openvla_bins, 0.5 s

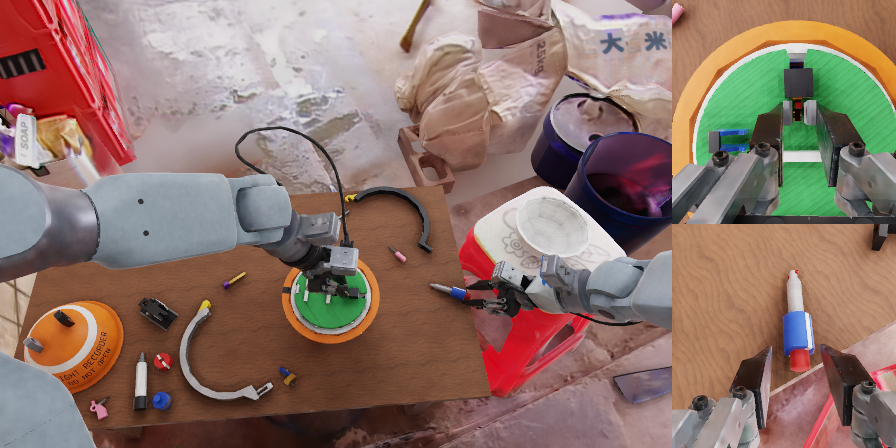R 281 151 956, -60 16 79, 39 -80 45, 34. L 15 126 862, 43 49 76, -11 86 -50, 19. Camera 1381, 0 -50 -87

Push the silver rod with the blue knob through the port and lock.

122 130 135 128 128 128 85 128 131 133 128 128 128 0
